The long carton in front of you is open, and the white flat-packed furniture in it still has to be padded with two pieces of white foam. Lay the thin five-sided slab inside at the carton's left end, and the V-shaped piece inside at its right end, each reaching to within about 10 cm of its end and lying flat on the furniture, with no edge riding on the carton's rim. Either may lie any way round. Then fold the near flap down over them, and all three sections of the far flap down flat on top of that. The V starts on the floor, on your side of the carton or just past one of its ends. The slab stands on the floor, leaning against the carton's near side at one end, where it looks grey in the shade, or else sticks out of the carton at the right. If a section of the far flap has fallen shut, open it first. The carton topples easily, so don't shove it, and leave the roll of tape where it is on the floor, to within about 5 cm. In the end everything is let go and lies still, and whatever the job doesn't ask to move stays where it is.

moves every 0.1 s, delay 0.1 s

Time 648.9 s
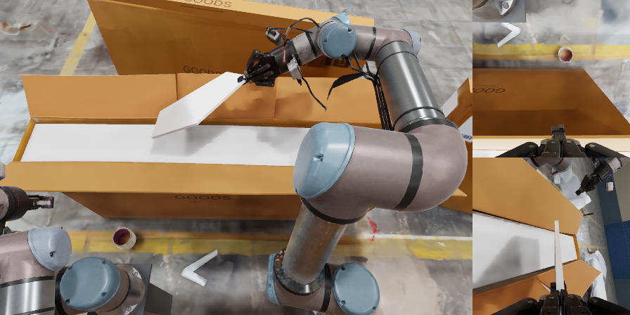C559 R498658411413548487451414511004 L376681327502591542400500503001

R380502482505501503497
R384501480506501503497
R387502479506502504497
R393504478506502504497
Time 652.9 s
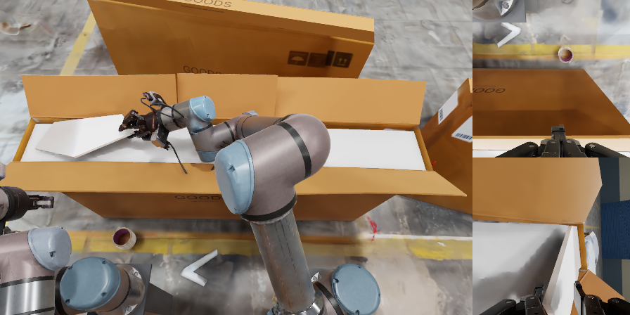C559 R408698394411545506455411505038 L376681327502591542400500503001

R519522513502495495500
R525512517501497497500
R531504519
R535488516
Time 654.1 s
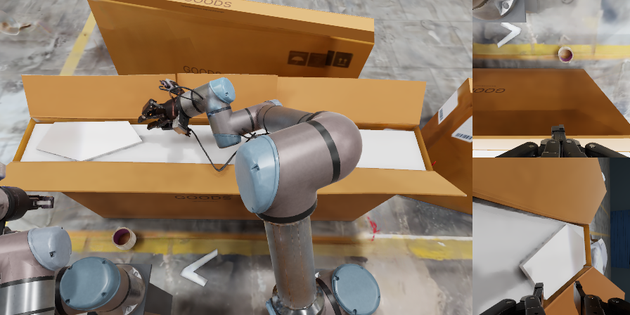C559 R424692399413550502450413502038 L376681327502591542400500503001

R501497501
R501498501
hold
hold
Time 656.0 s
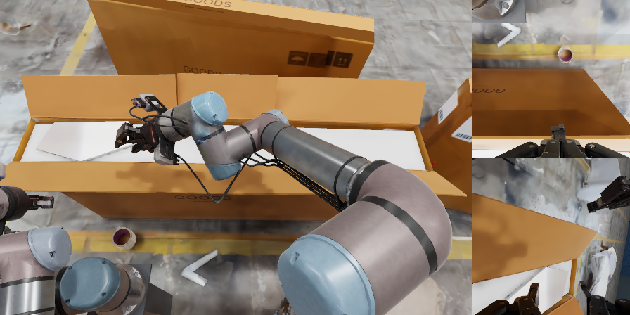C559 R423666357420559508441421485049 L376681327502591542400500503001

R516507391513497494507
R523528397513497492506
R530554414513497489506
R536574428513497487506
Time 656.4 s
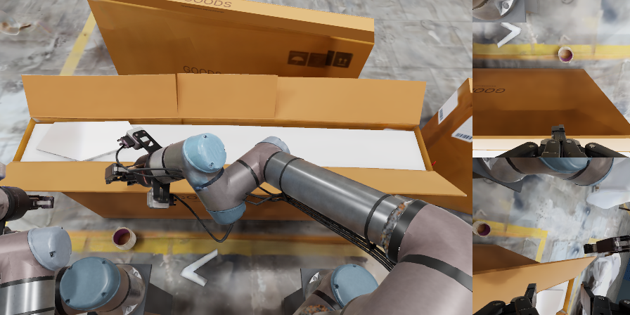C559 R425666330423562513437426475054 L376681327502591542400500503001

R541588445513497485506
R544597457514497484505
R547601467515497483507
R549605473515496482506
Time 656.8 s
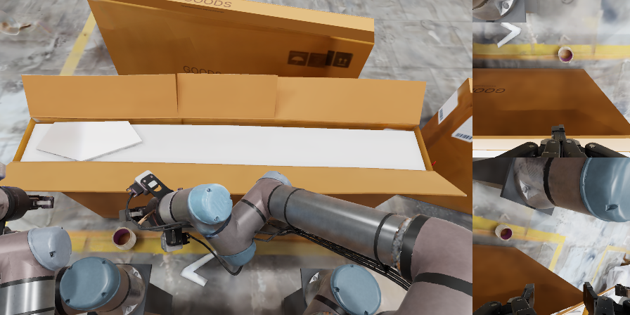C559 R434686315430569518429437467060 L376681327502591542400500503001

R551605475515495480507
R552605476514494479506
R552605474513493478500
R551605472511492478500
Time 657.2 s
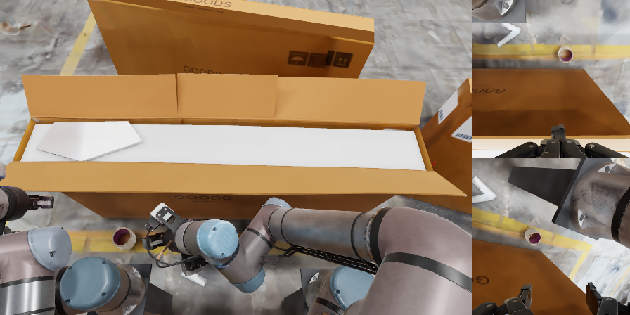C559 R445711309441577524422454457066 L376681327502591542400500503001

R545607471510490478500
R539608471509488478500
R529611471508486479500
R521613472507485480500
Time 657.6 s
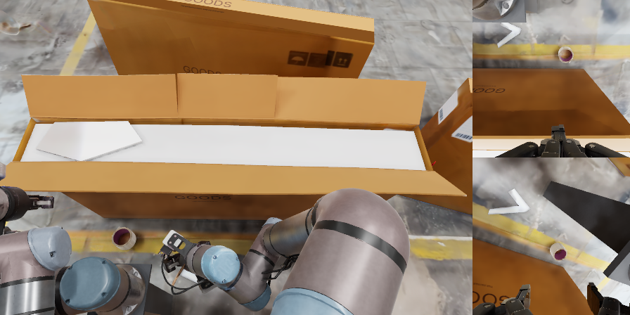C559 R456736302454585527419473448067 L376681327502591542400500503001

R514614471506485482500
R509615471505485483500
R506616472505484485500
R504617472505484486500
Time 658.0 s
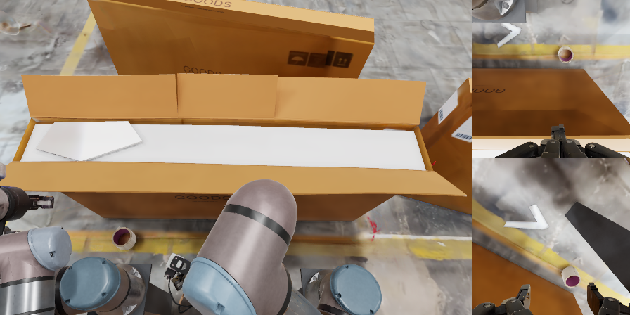C559 R459763295465590526423488438067 L376681327502591542400500503001

R502617474505483488500
R500618475505483490500
R498618476505483492500
R497618477505483494500
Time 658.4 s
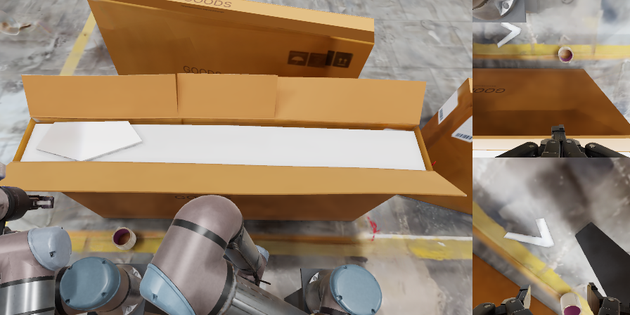C559 R459791289471592525431498427067 L376681327502591542400500503001

R499618482504483496500
R501618488502483497500
R507617502500484498500
R511615514498484498500
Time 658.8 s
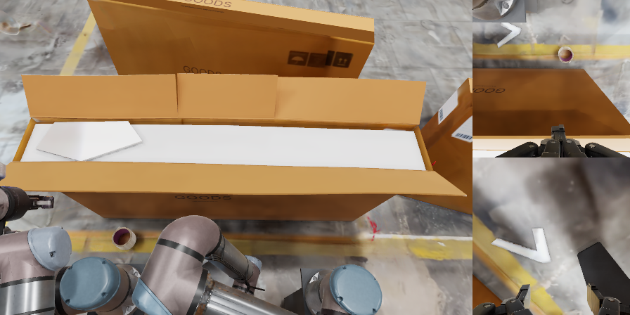C559 R458819285471593524442503418067 L376681327502591542400500503001

R515609528497486498500
R517604537496487499500
R514590535496490500500
R510577530497492500500
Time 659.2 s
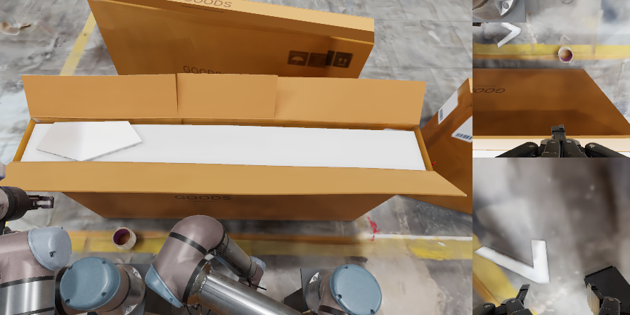C559 R461846291470594518453502412067 L376681327502591542400500503001

R506554520498495500500
R504535512499497500500
R503520506
R502510503
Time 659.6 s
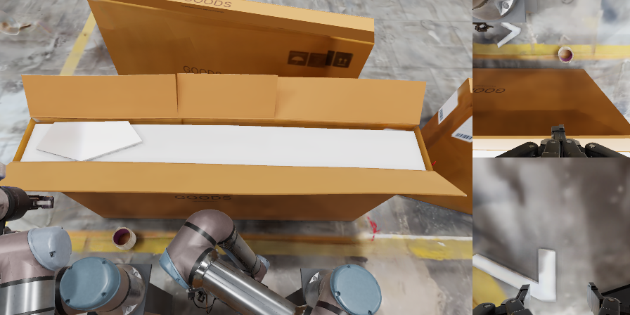C559 R462860296469594515457500410067 L376681327502591542400500503001

R501505501
R501503500
hold
hold
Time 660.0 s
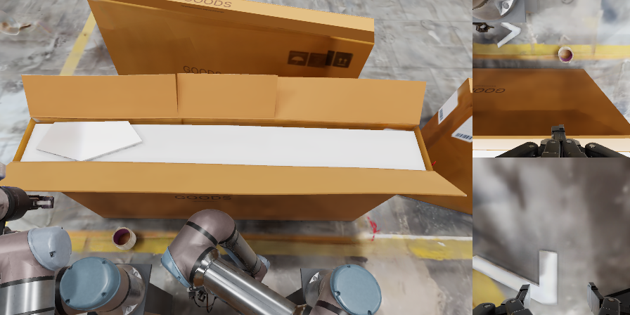C559 R463862297469594515458500409067 L376681327502591542400500503001

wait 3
R494515506
R488531512
R481551519
R476566523
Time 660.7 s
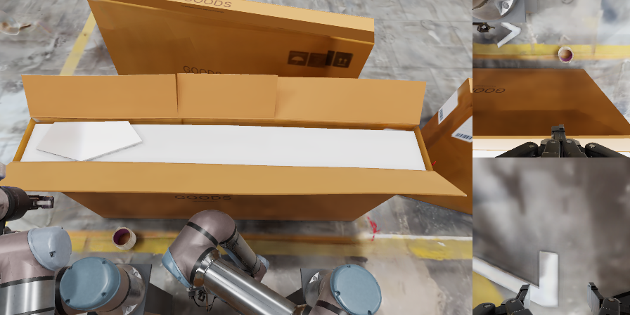C559 R462865298469594515458500409067 L376681327502591542400500503001

R476568522
R477565519
R483553513
R489542508
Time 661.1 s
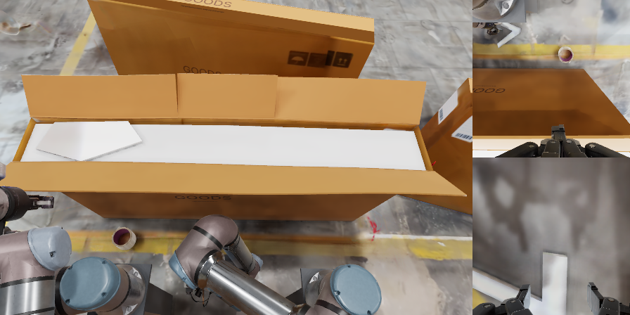C559 R456881303469594515458500409067 L376681327502591542400500503001

R494528504
R497517502
R499509501
R499504501
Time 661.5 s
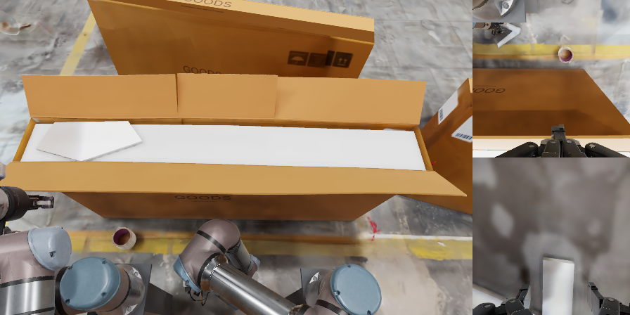C559 R454889305469594515458500409067 L376681327502591542400500503001

hold
hold
hold
hold
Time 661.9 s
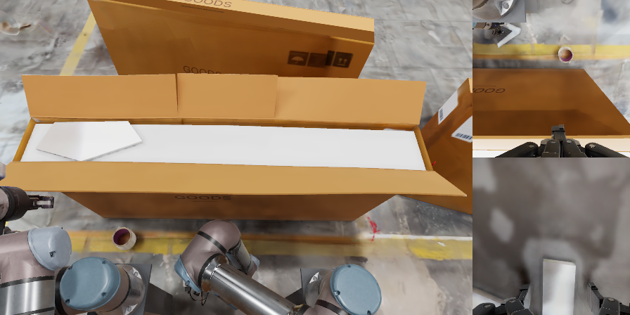C559 R454890305469594515458500409067 L376681327502591542400500503001

hold
R500499500500501500460
R500499500500501500460
R499499501500501500460
hold
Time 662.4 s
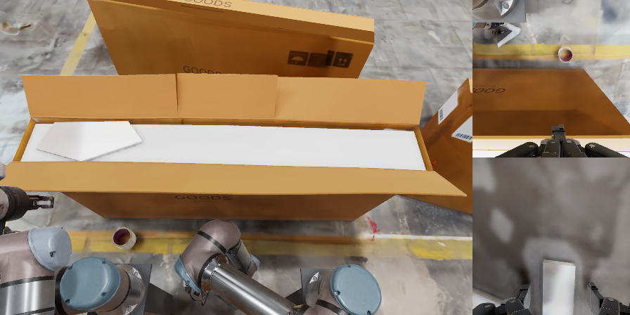C559 R454890305469594514457500410062 L376681327502591542400500503001

R499499500500500500460
R500500499500500500460
R500500499500499500464
R500501499500499500465
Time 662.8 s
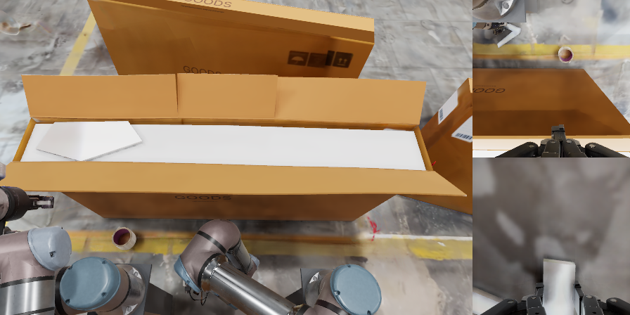C559 R454889305469594515457500410035 L376681327502591542400500503001

R500501500500499500465
hold
hold
hold
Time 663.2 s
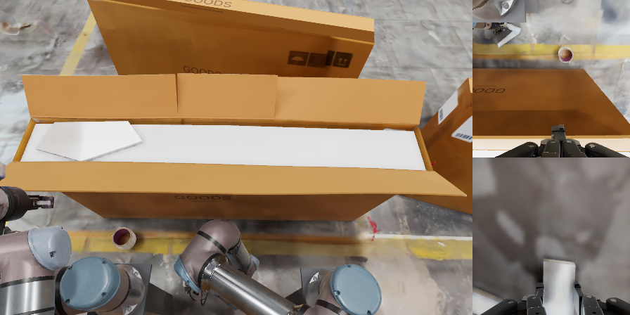C559 R454889305469594515458500409035 L376681327502591542400500503001

hold
R502486500
R501471500
R502456499
R502445500
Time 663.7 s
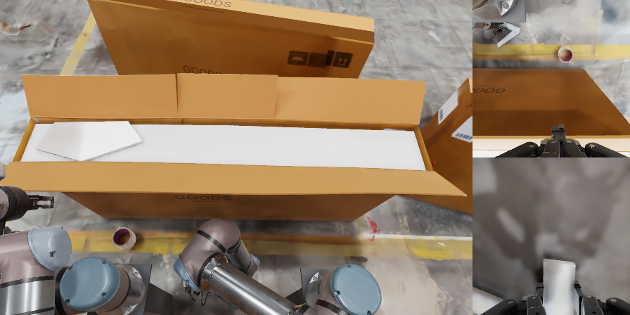C559 R455887305469594514458500409035 L376681327502591542400500503001

R502455499
R501467500
R500480500
R499489500
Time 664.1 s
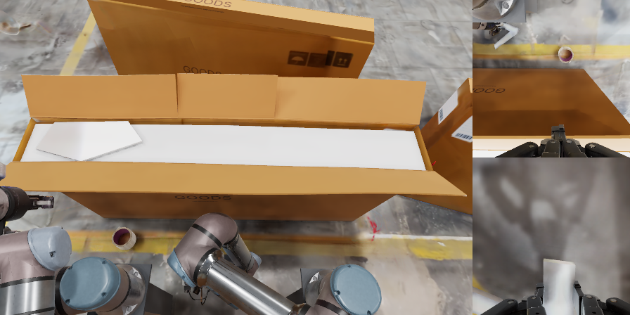C559 R455877304469594514458500409035 L376681327502591542400500503001

R499494501
R499496501
R499497501
hold
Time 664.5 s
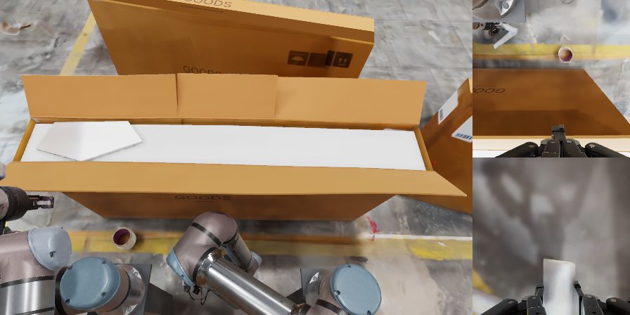C559 R455875304469594514458500409035 L376681327502591542400500503001

hold
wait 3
R503486491500501499490
R505471482500502497490
R512450465500504492490
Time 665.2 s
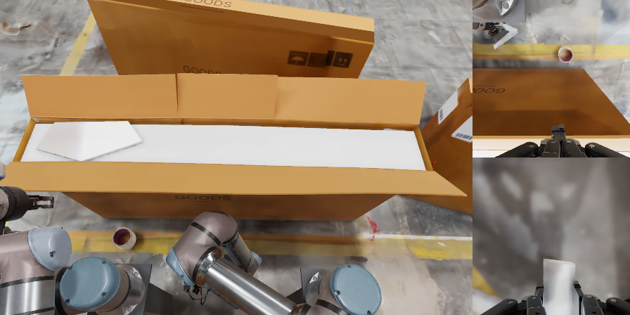C559 R455874304469594515457500410035 L376681327502591542400500503001

R518433451501506487490
R525419445502509484490
R531409443503510482490
R534400451504511482490
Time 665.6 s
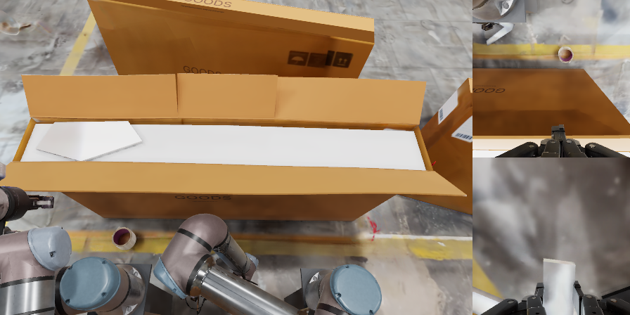C559 R458859295478596516453504412035 L376681327502591542400500503001

R535394460503511482490
R534389473502512484490
R533386484500512485490
R532385494497513487490
